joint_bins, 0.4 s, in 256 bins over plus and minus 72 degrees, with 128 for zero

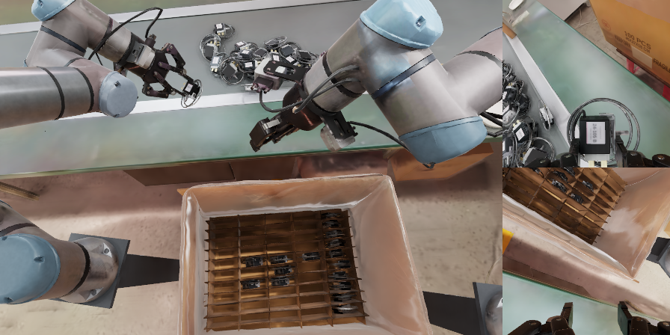R joints 130 -79 105 -133 -63 7, 293 82 259, -9 51 -85, -59 66 46, 52. L joints 68 -82 126 -153 -117 -86, 480 318 172, 10 -52 -85, -84 41 -36, 39. Camera 50 52 737, 35 10 -93, 12 -99 -6

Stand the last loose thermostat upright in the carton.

111 131 127 132 144 137 151 108 130 132 103 130 105 0
